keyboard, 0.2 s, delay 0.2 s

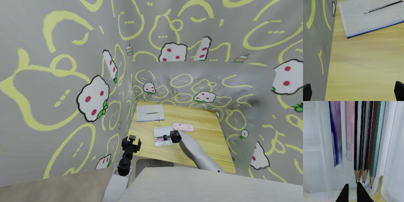R 219 883 189, 0 99 11, -9 -11 99, 9. L -135 717 146, 4 59 81, 98 15 -16, 89. Base. Camera 910, 1 82 58, 100 -1 0

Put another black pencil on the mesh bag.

R> a1 f3 x1 L> x1
